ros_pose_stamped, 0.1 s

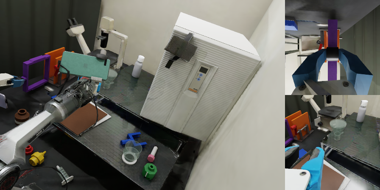R 369 -154 343, 81 43 -39, 46 -89 -2, 25. L 401 287 122, 93 10 -36, -11 99 0, 24. Camera -253 -536 786, 83 21 -51, 40 -87 29
right_pose: {position: {x: 0.3690, y: -0.1540, z: 0.3428}, orientation: {x: -0.812, y: -0.192, z: -0.533, w: 0.141}}
right_gripper: {position: 0.0246}
left_pose: {position: {x: 0.4010, y: 0.2867, z: 0.1217}, orientation: {x: -0.043, y: 0.823, z: 0.031, w: 0.566}}
left_gripper: {position: 0.0243}

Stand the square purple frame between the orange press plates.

right_gripper: {position: 0.0255}
left_pose: {position: {x: 0.4343, y: 0.2878, z: 0.1308}, orientation: {x: -0.043, y: 0.817, z: 0.025, w: 0.575}}
left_gripper: {position: 0.0000}
